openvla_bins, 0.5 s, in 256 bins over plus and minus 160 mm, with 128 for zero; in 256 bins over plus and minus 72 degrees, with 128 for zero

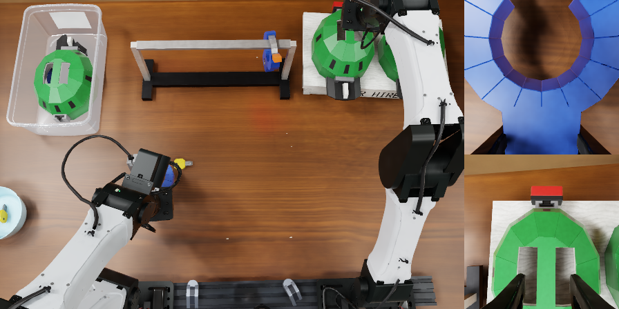R 267 -295 838, 3 -25 97, 100 7 -1, 33. L -170 108 862, -2 10 99, 100 -6 2, 42. Camera 894, 0 -31 -95

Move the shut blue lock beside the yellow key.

128 128 128 128 128 128 90 212 93 141 126 139 157 0
